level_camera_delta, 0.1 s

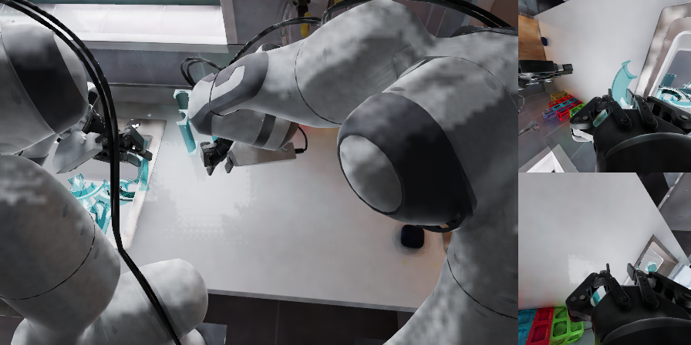R -141 801 520, -43 90 -8, -83 -43 -36, 43. L -327 802 556, 57 82 1, -82 57 -3, 37. Camera 1117, -5 84 53, 100 6 0

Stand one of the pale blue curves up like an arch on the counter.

R489509504505497496499 L538477501490490487463
